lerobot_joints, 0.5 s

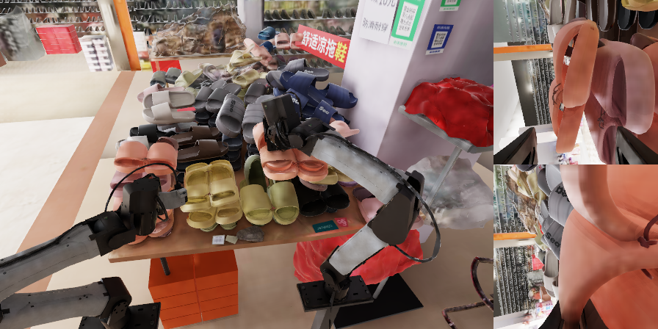R joints 39 73 85 -39 38 102, 338 -168 331, 94 -3 -35, -35 -8 -93, 9. L joints -55 42 35 -10 -57 76, 249 203 220, 99 6 -16, -16 0 -99, 54. Camera -367 6 711, 80 -11 -58, -14 -99 0
{"right_j1.pos": 38.9, "right_j2.pos": 72.6, "right_j3.pos": 85.1, "right_j4.pos": -39.1, "right_j5.pos": 38.0, "right_j6.pos": 102.1, "right_grip.pos": 10, "left_j1.pos": -54.7, "left_j2.pos": 41.7, "left_j3.pos": 35.3, "left_j4.pos": -10.4, "left_j5.pos": -57.0, "left_j6.pos": 76.2, "left_grip.pos": 55}

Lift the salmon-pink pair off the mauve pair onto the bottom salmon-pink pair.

{"right_j1.pos": 38.9, "right_j2.pos": 72.6, "right_j3.pos": 85.1, "right_j4.pos": -39.1, "right_j5.pos": 38.0, "right_j6.pos": 102.1, "right_grip.pos": 0, "left_j1.pos": -49.7, "left_j2.pos": 40.7, "left_j3.pos": 33.3, "left_j4.pos": -8.6, "left_j5.pos": -50.8, "left_j6.pos": 81.7, "left_grip.pos": 55}
